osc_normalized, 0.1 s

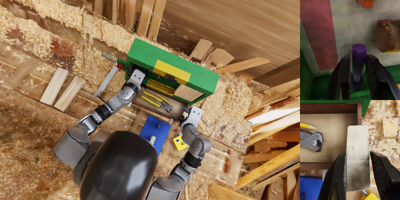R 304 -175 80, 54 6 -84, 11 -99 0, 27. L 408 92 112, 98 -6 -17, -6 -100 -1, 16. Camera 71 32 857, 28 -3 -96, 46 -87 16

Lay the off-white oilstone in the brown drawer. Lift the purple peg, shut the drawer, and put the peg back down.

[0.023, 0.033, -0.002, 0.001, -0.003, 0.004, 1.00, -0.001, -0.001, 0.002, 0.000, 0.000, 0.000, 1.00]
